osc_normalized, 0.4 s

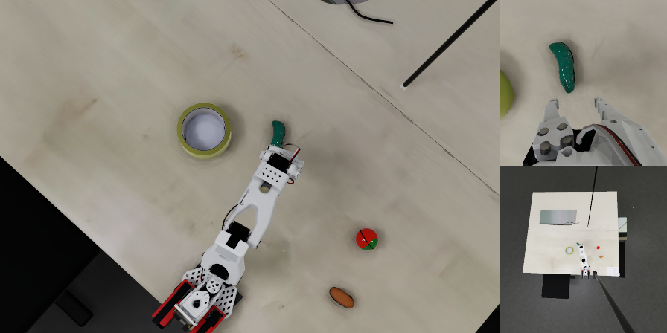R 245 69 45, 19 5 -98, 38 -93 3, 42. Camera 36 -53 1476, 11 11 -99, 69 -72 0

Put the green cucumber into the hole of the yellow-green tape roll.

[0.030, 0.015, 0.005, -0.008, 0.010, 0.036, 0.28]
